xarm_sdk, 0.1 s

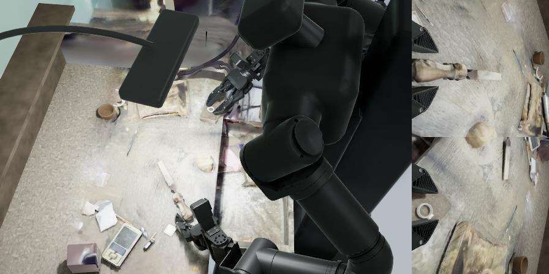R 250 -223 35, 55 61 -57, 74 -67 -1, 37. L 214 176 24, 61 -55 -57, -67 -74 0, 48. Camera 25 648 1174, 15 -54 -83, -96 -28 1
right.set_servo_cartesian([250.3, -222.8, 35.3, -179.3, -55.1, 47.5])
right.set_gripper_position(293)
left.set_servo_cartesian([214.2, 175.7, 24.3, 179.5, -55.0, -41.6])
left.set_gripper_position(380)

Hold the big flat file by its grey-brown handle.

right.set_servo_cartesian([250.4, -222.7, 38.3, -179.2, -54.9, 47.4])
right.set_gripper_position(288)
left.set_servo_cartesian([214.2, 175.7, 24.3, 179.6, -54.9, -41.6])
left.set_gripper_position(379)
